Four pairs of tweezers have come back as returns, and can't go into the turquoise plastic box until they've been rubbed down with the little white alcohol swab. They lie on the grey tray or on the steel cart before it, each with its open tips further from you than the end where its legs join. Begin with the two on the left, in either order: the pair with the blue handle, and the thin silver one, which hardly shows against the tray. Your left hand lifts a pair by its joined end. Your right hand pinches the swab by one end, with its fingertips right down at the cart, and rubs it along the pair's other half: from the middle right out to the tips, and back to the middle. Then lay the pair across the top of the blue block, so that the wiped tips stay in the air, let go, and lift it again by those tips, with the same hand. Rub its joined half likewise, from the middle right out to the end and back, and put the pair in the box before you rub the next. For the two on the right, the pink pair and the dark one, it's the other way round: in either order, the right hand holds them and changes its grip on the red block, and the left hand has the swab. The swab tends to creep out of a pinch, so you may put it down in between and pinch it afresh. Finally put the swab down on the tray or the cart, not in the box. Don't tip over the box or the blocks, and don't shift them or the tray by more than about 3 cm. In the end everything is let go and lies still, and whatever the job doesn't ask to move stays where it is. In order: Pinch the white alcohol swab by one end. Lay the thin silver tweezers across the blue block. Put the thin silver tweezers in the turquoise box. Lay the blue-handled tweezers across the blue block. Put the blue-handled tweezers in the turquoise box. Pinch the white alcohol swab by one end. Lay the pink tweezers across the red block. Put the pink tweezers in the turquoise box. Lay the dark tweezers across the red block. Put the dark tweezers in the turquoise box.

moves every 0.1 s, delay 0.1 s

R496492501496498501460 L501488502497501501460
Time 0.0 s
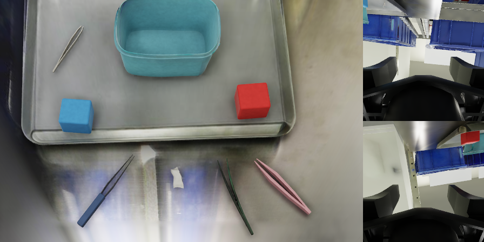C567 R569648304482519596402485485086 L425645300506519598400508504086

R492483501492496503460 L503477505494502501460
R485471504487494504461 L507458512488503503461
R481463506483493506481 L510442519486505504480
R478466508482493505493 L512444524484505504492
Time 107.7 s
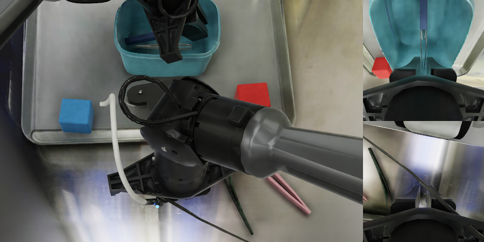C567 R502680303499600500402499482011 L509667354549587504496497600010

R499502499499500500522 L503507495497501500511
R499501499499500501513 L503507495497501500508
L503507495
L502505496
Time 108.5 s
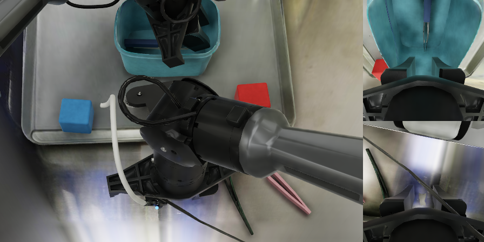C567 R501680303498600499402497481032 L509668353549587502496499600028

R535475496500489499500 L498458493501493497500
R543481496500487498500 L498458491500490497500
R546486495500486497500 L497473487498488499500
R546489495500485498500 L496486485496486501500
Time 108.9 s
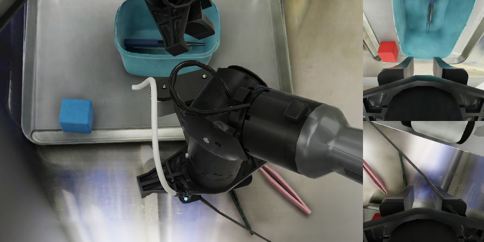C567 R511672303496600500405496470032 L510656351552585507489499599031

R547490495500484498500 L496494486496485501500
R533494497500489498500 L497496494498488501500
R533495497499489497500 L497497495499488501500
R537495496499488497500 L496498494499486501500
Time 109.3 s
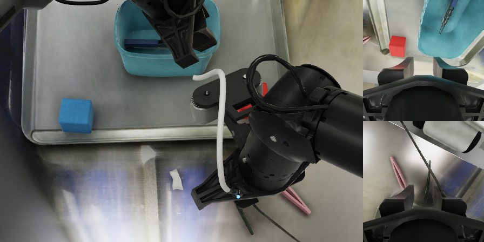C567 R524668301496600500410496456032 L510654345549587508476504597031

R544494495499485497500 L496498491498484501500
R533496496499489497500 L497498496499488501500
R533498496499489497500 L497498496499488501500
R538498495499488497500 L495499494499486502500
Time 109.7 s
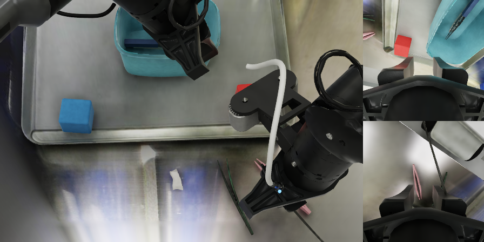C567 R535666301496600501417497445032 L509654341546588511463508593031

R542499494498486496500 L495500492498484502500
R534507495498488496500 L495500489497481502500
R525515496498491496500 L495500486496478502500
R515514497498495497500 L494500485496476503500
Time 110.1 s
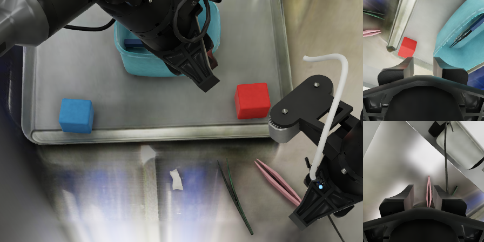C567 R546665299497600501424498435032 L508653336542590513448512584031

R508509500498497498500 L494500485496476503500
R503505502 L494501485496476503500
R502505502 L493502485496476503500
R501505501 L493502486496476504500
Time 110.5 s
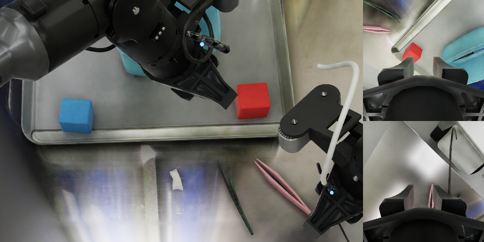C567 R548667299497600500426498432032 L508653328534593515427516567031

R501504501 L493503486496476504500
R501504500 L492504484495476505500
R501503500 L490505483495477505500
R501502500 L489505483495477506500
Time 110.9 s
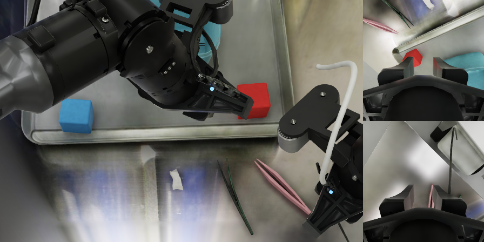C567 R548668299498600499427498432032 L508652321528595517412518543031

L489506484495477506500
L489506484494477507500
L488507484494477507500
L488508483494477507500
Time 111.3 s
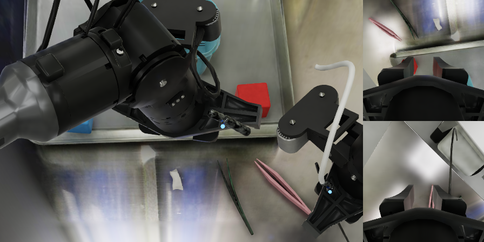C567 R548668299499600498427498432032 L507652313521597514403518517031

L488508484495477508500
L487516485494478509500
L487523485493479510500
L487533492494485511500
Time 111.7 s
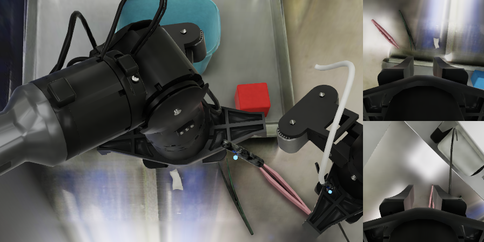C567 R549668299499600498427498432032 L506652305515598509402515490031

L489540498495491512500
L489537502497496511500
L490535504498499510500
L492532505498500508500
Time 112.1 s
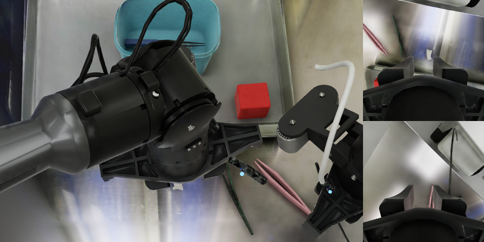C567 R549668299499600498427498432032 L504660303507600504402508479031

L493531506499500508500
L492529506499501508500
L490524507500501507500
L490521507500501507500
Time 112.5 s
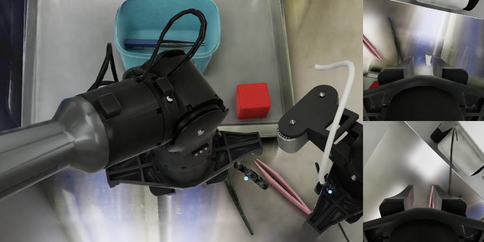C567 R549668299499600498427498432032 L505666302505600501402505479031

L489521507500501507500
L489521506500501507500
L490521507500501507500
L489521506500501507500
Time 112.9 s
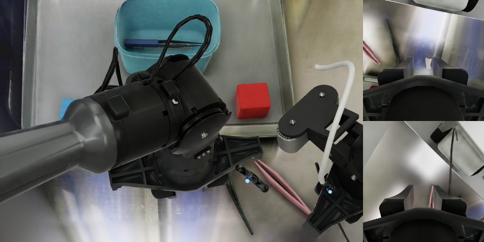C567 R549668299499600498427498432032 L505668302504600500402504479031

L489520506500501507500
L489516507501501506500
L488514507501501506500
L488513507501501506500
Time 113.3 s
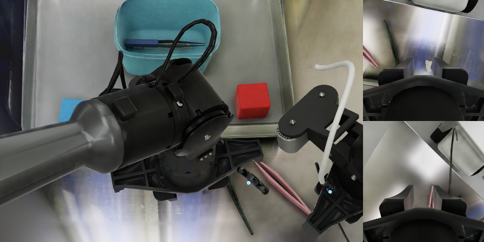C567 R549668299499600498427498432032 L506671302503600499402503479031

L488513506501501506500
L488513506501501506500
L488513506501501506500
L489510506501501506500
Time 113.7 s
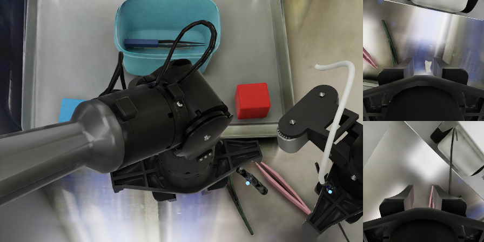C567 R549668299499600498427498432032 L505672302502600498402502479031

L492506505501501504500
L496502503
L498500501
hold
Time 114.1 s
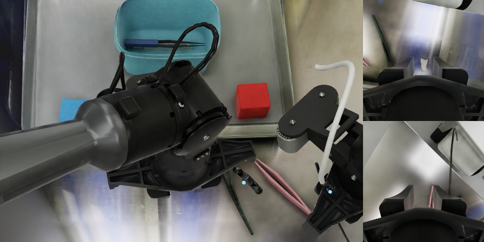C567 R549668299499600498427498432032 L503674304499600500402499479031

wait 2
L500505500
L500510500
L500513500
L501514500
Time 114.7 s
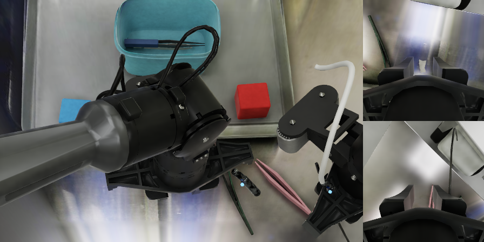C567 R549668299499600498427498432032 L502676303498600499402498480031

L501514500
L501513500
L501509500
L501504500
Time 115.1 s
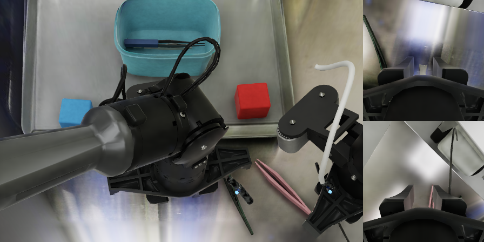C567 R549668299499600498427498432032 L503680304499600499402499480031

hold
hold
L501501500500500500494
L501501500500500500494
L501501499500500500488
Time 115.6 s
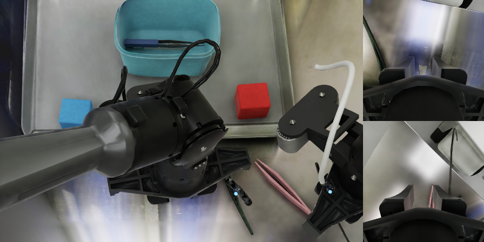C567 R549668299499600498427498432032 L503681304499600500402498480028

L501501499500500500488
L500501500500500500488
L500501500499500500490
L500501500499500500492
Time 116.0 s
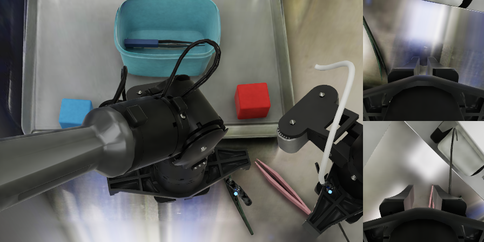C567 R549668299499600498427498432032 L503681304498600500402498480013

L500501499500500500493
L501500500500500500493
L501501500500500500495
L500501499499500500504
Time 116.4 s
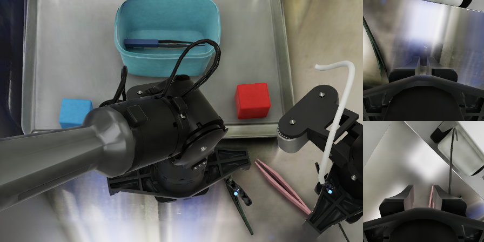C567 R549668299499600498427498432032 L502681304498600500402498480011

L497489501501503499500
L494477502503506499500
L489471504506512497500
L484466505508518495500
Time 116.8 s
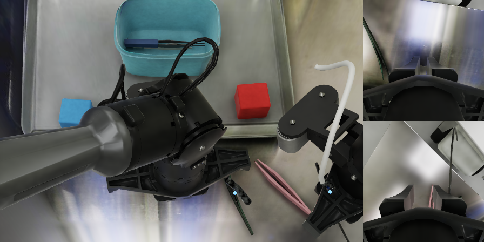C567 R549668299499600498427498432032 L502678304500600501401500484011

R493503500 L479470507509521495500
R486506500 L480475509511522494500
R480513501 L482479510512523493500
R476517502 L483480510512523492500
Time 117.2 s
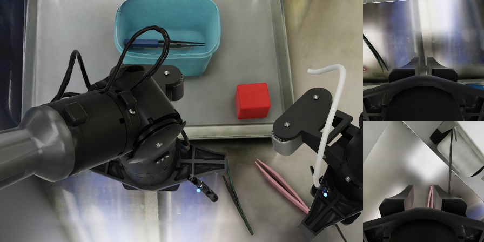C567 R547670298500600497427498432032 L495670304505600507400505507011

R481517502 L484481510512523492500
R487515502 L485481511512523492500
R494509500 L486481510512523492500
R497505499 L487481510512523492500
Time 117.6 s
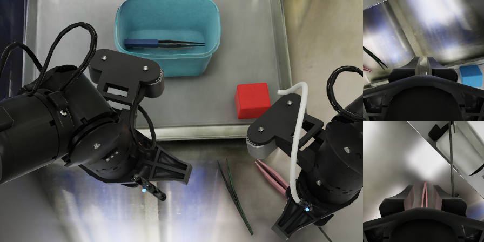C567 R542674299499600498427498432032 L489666306513598514405509530011

R499502498 L487481510512523491500
R499502498 L488481511512523491500
R499502498 L488481511512523491500
R499501499 L489480511512522491500
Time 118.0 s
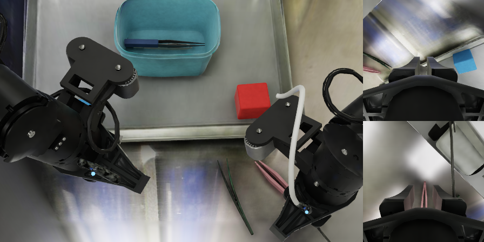C567 R541675299499600498427498432032 L481661308526595518419511558011

L489480511512522491500
L489480512512522491500
L488481511512522491500
L487482509511522491500
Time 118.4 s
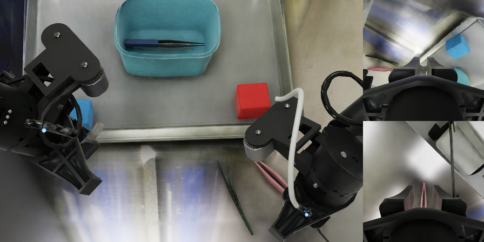C567 R541676299499600498426498432032 L475656310539590519438510578011

L488483507510521492500
L490484506509519492500
L494487505506515493500
L497488504505512493500
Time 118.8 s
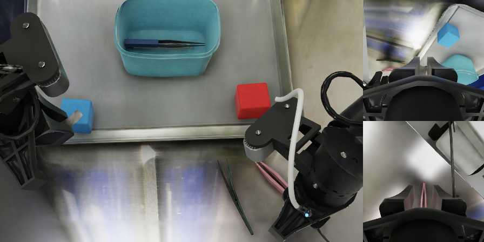C567 R541676299499600498426498432032 L469652312549586517460504592011

L499488503504510493500
L501488504503509493500
L501487504503508493500
L504489503501505494500
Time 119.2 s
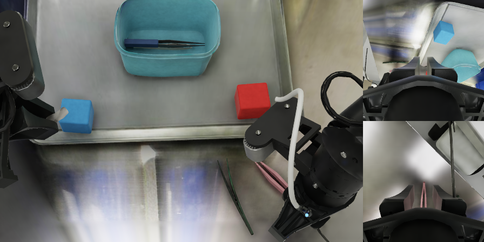C567 R541676299499600498426498432032 L465650313553583516472500596011

L504489504501505493500
L504489504501505493500
L504490504500505493500
L507492503499503494500
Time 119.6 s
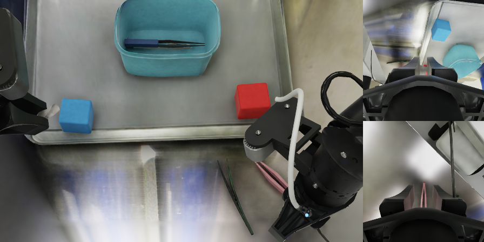C567 R541676299499600498426498432032 L463648313555582515479496598011

L509494502498501494500
L509494502497499494500
L509495502497499494500
L510495502497499494500
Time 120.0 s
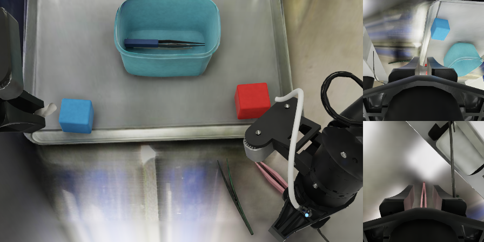C567 R541676299499600498426498432032 L463648313556581514482496598011

L508495502498499495500
L505497501499499497500
L503498500
hold
